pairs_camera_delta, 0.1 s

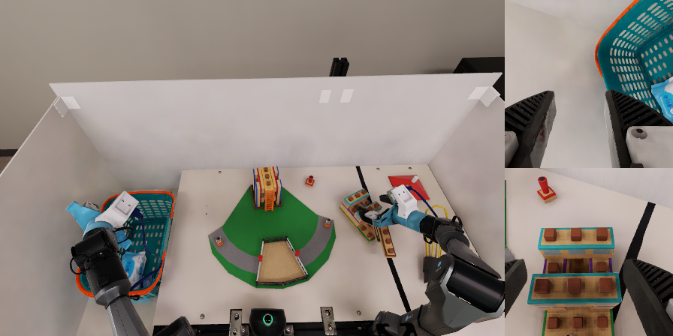R 419 127 907, -36 -16 92, 88 -37 28, 88. L -403 129 702, -46 -11 88, 61 68 40, 43. Camera 905, -1 -63 -78

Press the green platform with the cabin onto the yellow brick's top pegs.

R: position x=-1 y=+11 z=+9 rotation rx=-0.6 ry=+0.2 rz=-0.1 grip=+1 | L: rotation rx=+0.0 ry=+0.1 rz=-0.1 grip=+1
